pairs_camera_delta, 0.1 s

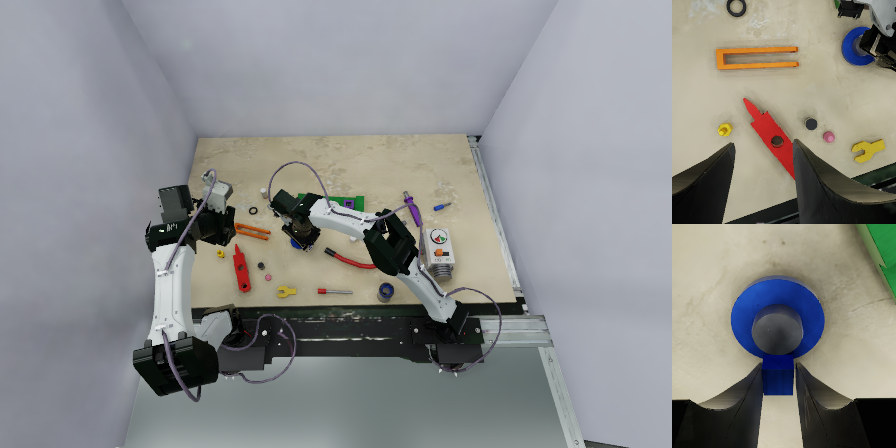R -97 69 1042, -19 34 92, 67 -64 37, 22. L -303 17 872, 23 -18 96, 94 30 -17, 45. Camera 966, -1 -48 -88

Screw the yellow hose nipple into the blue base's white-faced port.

R: position x=+6 y=-17 z=-35 rotation rx=-3.6 ry=+0.4 rz=+8.6 grip=-14 | L: position x=-24 y=+9 z=+30 rotation rx=-8.6 ry=-6.1 rz=+8.5 grip=+1
